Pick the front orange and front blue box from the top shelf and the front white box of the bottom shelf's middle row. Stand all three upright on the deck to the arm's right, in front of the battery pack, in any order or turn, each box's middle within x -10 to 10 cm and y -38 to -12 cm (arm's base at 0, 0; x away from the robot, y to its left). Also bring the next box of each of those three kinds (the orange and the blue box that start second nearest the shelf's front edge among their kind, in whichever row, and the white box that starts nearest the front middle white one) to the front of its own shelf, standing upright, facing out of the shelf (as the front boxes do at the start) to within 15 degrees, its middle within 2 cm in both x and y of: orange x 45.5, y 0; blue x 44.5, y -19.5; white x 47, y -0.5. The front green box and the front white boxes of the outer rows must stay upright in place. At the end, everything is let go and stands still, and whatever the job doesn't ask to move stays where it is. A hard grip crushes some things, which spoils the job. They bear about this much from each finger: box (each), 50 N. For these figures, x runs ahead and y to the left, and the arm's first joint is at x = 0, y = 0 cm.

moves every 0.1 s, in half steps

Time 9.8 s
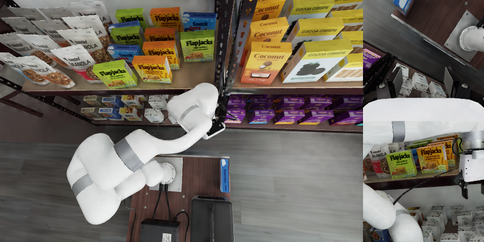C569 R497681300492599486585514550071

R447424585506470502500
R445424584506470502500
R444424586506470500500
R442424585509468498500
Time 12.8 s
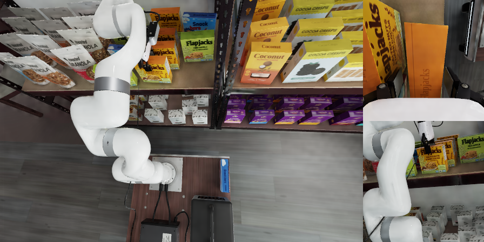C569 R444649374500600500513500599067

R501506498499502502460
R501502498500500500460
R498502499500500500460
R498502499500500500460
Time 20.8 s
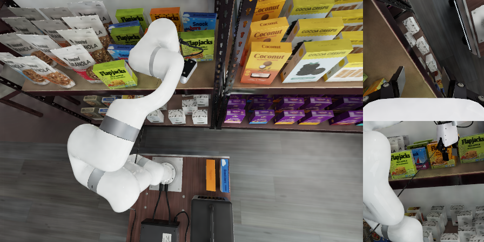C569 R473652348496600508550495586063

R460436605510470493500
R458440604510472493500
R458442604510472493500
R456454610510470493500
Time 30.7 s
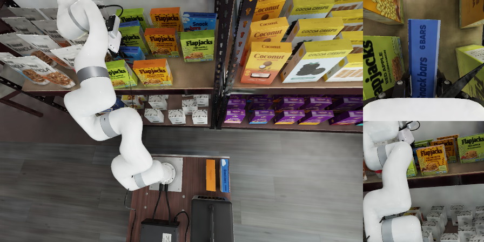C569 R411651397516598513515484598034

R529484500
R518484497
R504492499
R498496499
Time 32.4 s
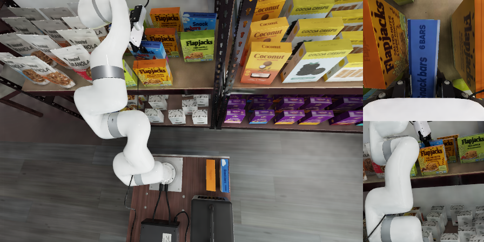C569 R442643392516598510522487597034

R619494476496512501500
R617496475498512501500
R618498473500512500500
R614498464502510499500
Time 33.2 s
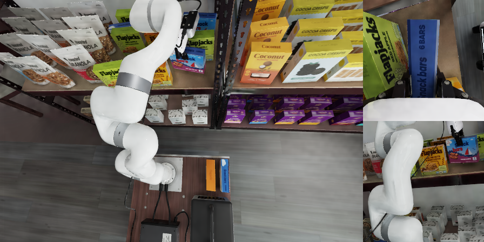C569 R488645377516598508527488595034

R536520433494476500500
R516524444493476502500
R507520452493480502500
R506518466496484501500
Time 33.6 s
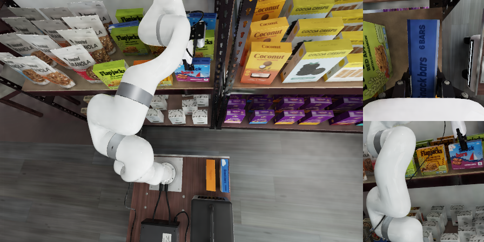C569 R492650367514599506510493599034

R507514475496488499500
R507508483498492499500
R505506489498496499500
R504504493
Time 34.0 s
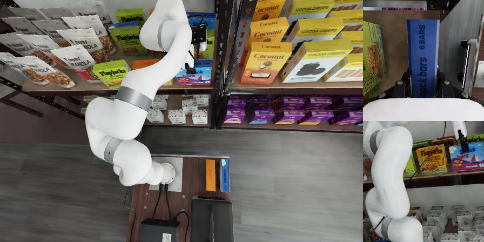C569 R493651364514599505505494600034

R501502496
hold
R501504498
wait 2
R502502499500500500524
R502504499500500500524
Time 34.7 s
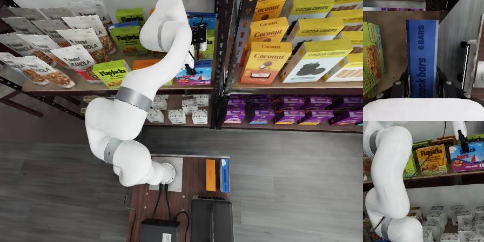C569 R493652364514599505505495600044

R500502500500500500519
R499500502500500500507
hold
hold
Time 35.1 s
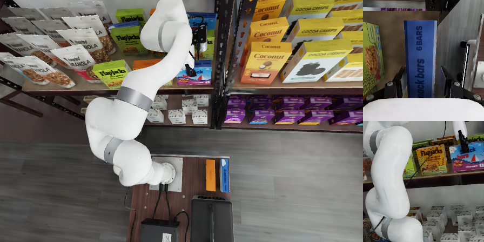C569 R493652364514599504505495600056

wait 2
R496478499
R494458498
R491442493504500501500
R488440484506498502500
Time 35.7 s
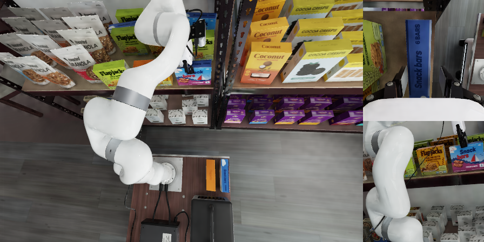C569 R492645363513599504505495600056

R482456455514498502500
R475474428520498504500
R470506410515498504533
R468532410513498506533
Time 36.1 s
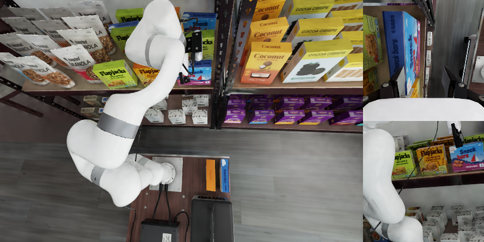C569 R487641351510598515503484599064

R467572426507500506524
R467594441501500504508
R467616455496500505500
R468620466496500505500
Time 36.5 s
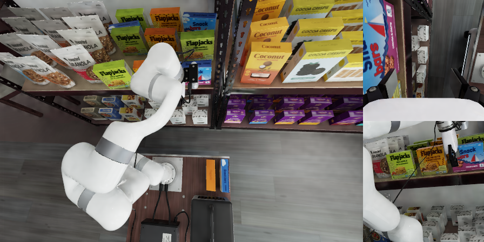C569 R480662339506598518504482598087

R469626470496498505500
R470626473496500505500
R470626475495500505500
R470626475495498503500
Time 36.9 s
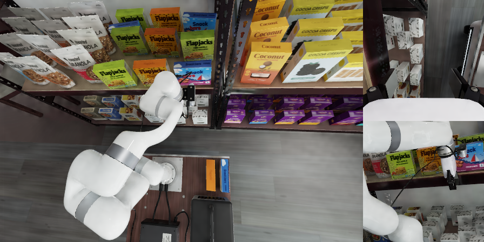C569 R475688335503599516504484599087

R471628479495498503500
R469630479495500505500
R469630485493498504500
R470632489491498504500
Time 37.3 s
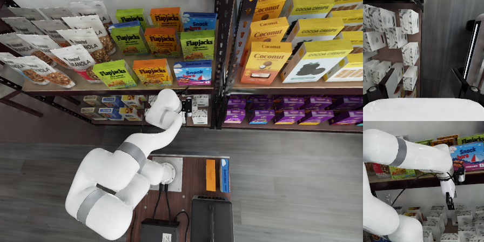C569 R470711333502599515503485599087

R467632499489498503500
R465634505486498504500
R466634509486498504500
R468634512487498502500
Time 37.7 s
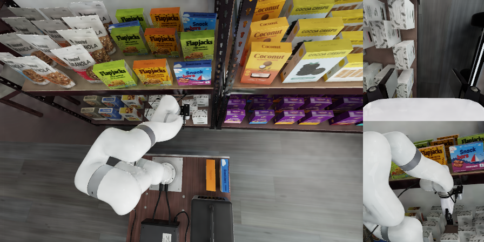C569 R463739337500600510502490600087

R468630512487496501500
R468626510487496501500
R469624512489498501500
R468624516491498502500
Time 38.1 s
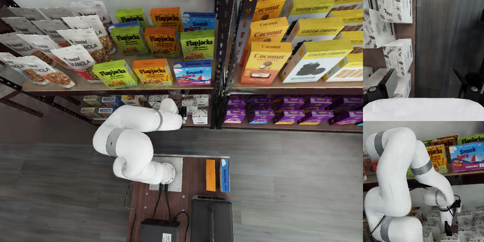C569 R457762343501600506501494600087

R468620524491496502500
R467618534491496502500
R468604562493498502500
R469590580
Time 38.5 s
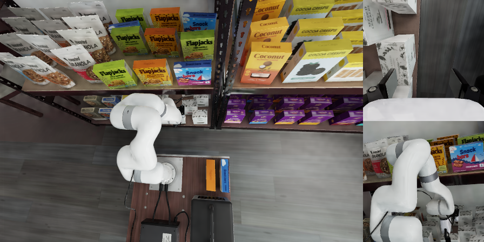C569 R450783355500600503499497600087

R473570588500498500500
R477558581504498499500
R483542558
R490532537502498501500
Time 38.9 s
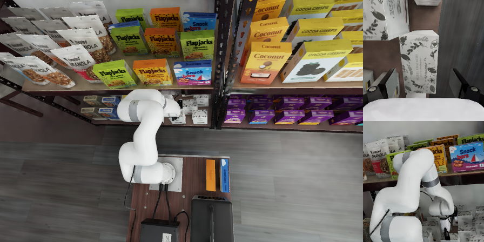C569 R446793370500600505498495600087

R495518517
R497508503
R500502500
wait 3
R500508500
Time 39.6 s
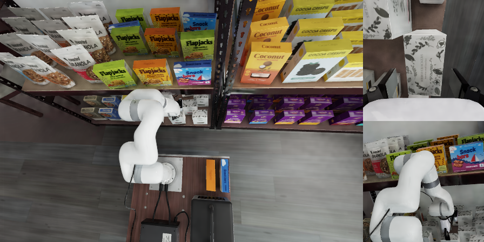C569 R446795371500600506498494600087

R500518500
R501534498
R501546496
R500540494
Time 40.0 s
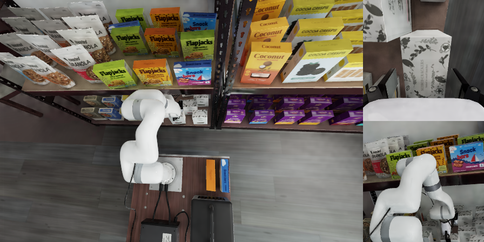C569 R446801371500600506498494600087

R500528494
R501514496500500500460
R500508494500500500460
R499502496498500499460
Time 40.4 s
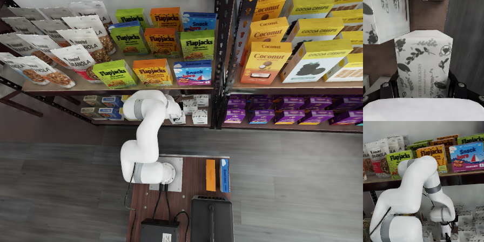C569 R446804371500600506498494600064

R501502496498500499460
R501502496500500500460
R499504496500500500460
R500494492500504500460
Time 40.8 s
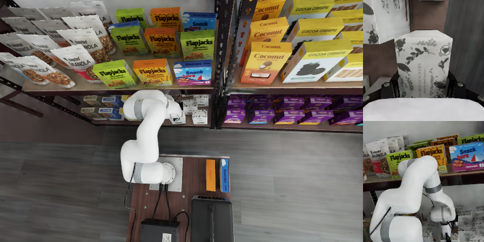C569 R446803371500600506498494600062

R503484488499508502490
R504476485499508502490
R503472488500508500490
R504482493
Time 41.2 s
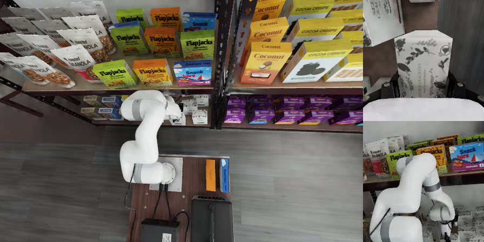C569 R447800367499600505504495600062

R502492501
hold
hold
hold
R506482487500506500505
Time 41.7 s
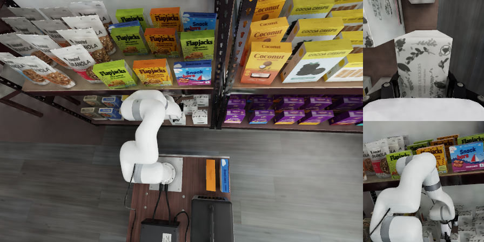C569 R447799367499600505504495600062

R511466476500512500500
R523438455500518500500
R531418436500526500500
R537406429502528501500
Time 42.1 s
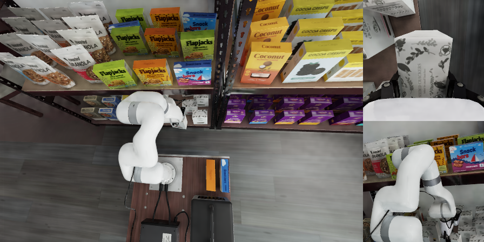C569 R452787355500600504521497598062

R538404432504528499500
R540402434502530499500
R541398437500528500500
R538398446502528501500
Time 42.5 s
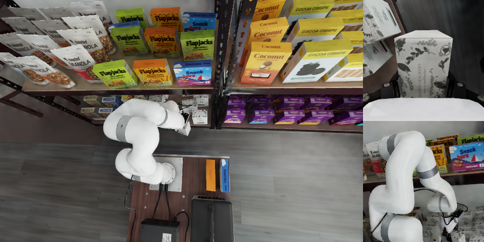C569 R459771341500600502539498592062

R539398451502528499500
R539400453502528499500
R538400455504528499500
R538402455505528497500
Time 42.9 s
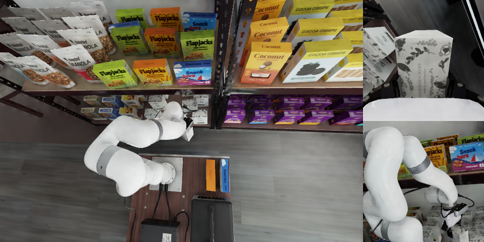C569 R467750327500600500560500580062

R536406454507528498500
R537404450507528498500
R538402446507528498500
R539402443507532496500
